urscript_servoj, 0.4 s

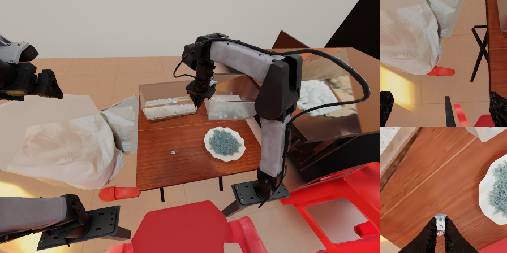R joints 28 117 112 -83 0 68, 349 -123 157, 3 2 -100, -65 -76 -3, 10. L joints 11 77 98 -85 7 11, 273 348 306, 44 -2 -90, -3 -100 1, 94. Camera -104 28 577, 62 -17 -77, -19 -98 7
servoj([0.4839, 2.0376, 1.9526, -1.4482, -0.0008, 1.1904]) # right
rq_move(227) # right
servoj([0.1983, 1.3502, 1.7087, -1.4825, 0.1164, 0.1959]) # left
rq_move(0) # left

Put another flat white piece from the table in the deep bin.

servoj([0.3160, 2.0226, 2.0234, -1.4587, -0.0017, 0.8315]) # right
rq_move(236) # right
